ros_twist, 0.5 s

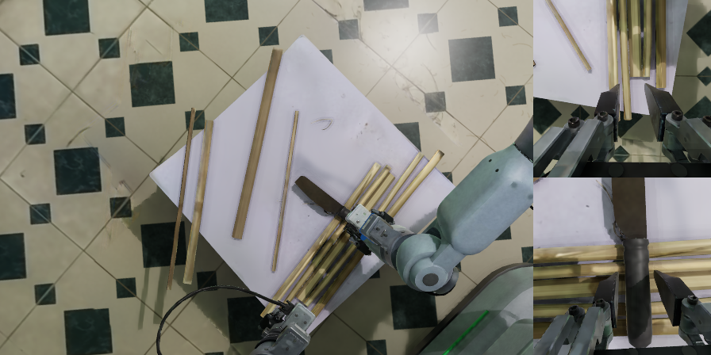R 391 -12 30, 34 4 -94, 12 -99 0, 36. L 366 208 130, 3 -34 -94, -99 -11 0, 24. Camera 555 93 1407, 3 -3 -100, -71 -70 0

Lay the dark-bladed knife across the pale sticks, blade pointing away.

right_twist: {linear: {x: 0.001, y: -0.005, z: 0.047}, angular: {x: 0.00, y: 0.00, z: 0.00}}
right_gripper: {position: 0.036}
left_twist: {linear: {x: 0.000, y: 0.000, z: 0.000}, angular: {x: 0.00, y: 0.00, z: 0.00}}
left_gripper: {position: 0.023}
